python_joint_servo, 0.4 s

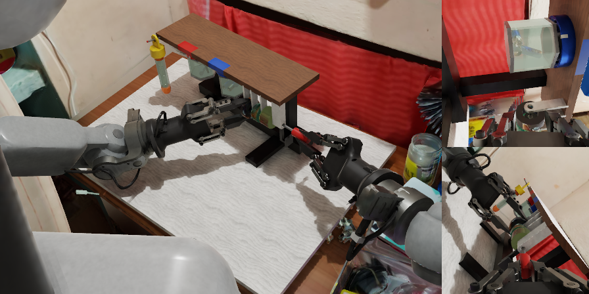R joints 48 -8 -112 123 12 12 11, 476 -202 160, 79 59 -16, 46 -40 79, 15. L joints 161 60 -90 -73 -154 18 50, 555 -100 156, 24 -96 16, -14 13 98, 39. Camera -123 -199 736, 69 16 -70, 12 -99 -12
right.servo_j([0.833, -0.144, -1.963, 2.155, 0.209, 0.217, 0.189])
right.gripper.move(0.015)
left.servo_j([2.814, 1.040, -1.576, -1.282, -2.694, 0.321, 0.876])
left.gripper.move(0.039)

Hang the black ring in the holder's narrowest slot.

right.servo_j([0.837, -0.070, -1.983, 2.148, 0.238, 0.191, 0.242])
right.gripper.move(0.000)
left.servo_j([2.814, 1.038, -1.577, -1.282, -2.697, 0.319, 0.875])
left.gripper.move(0.032)
